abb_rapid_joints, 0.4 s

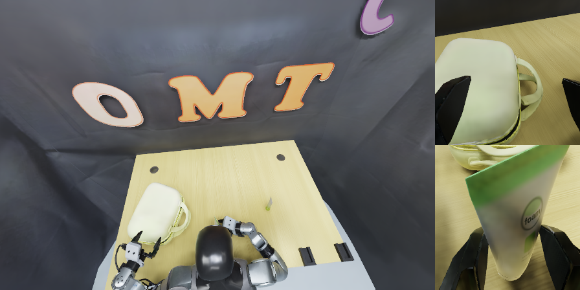R joints -19 -30 17 -36 14 41 47, 222 3 112, 26 87 -42, 95 -30 -1, 41. L joints 7 45 99 -47 -35 84 -82, 155 285 270, 91 -32 -27, -34 -94 -2, 82. Camera -62 -11 1094, 64 -1 -77, -6 -100 -3
T_ROB_R: MoveAbsJ [-19.5,-29.6,17.2,-36.1,13.6,41.4,47.5], vmax, fine, tool0;
T_ROB_R: g_MoveTo 41.0;
T_ROB_L: MoveAbsJ [7.2,45.2,98.7,-46.7,-34.6,84.4,-82.1], vmax, fine, tool0;
T_ROB_L: g_MoveTo 81.8;

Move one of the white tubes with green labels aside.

T_ROB_R: MoveAbsJ [-19.8,-29.7,16.5,-36.7,14.4,41.5,47.7], vmax, fine, tool0;
T_ROB_R: g_MoveTo 0.0;
